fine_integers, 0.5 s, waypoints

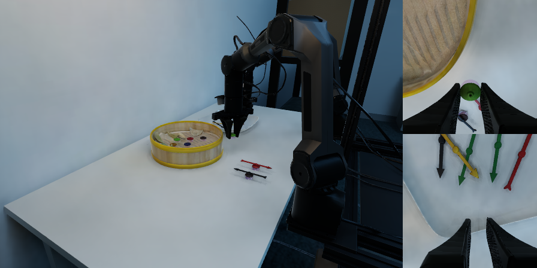R 338 -169 61, 2 1 -100, -41 -91 -2, 20. L 277 83 88, -3 1 -100, -59 -81 0, 23. Camera -8 784 399, 46 -80 -38, -87 -50 0
33812,-16948,6102,-30596,6582,-277,1954,27721,8303,8831,-29790,9769,447,2304

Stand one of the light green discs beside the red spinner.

40926,-22726,3325,-30328,7986,-82,2060,17501,5572,2155,-29557,10524,133,1892
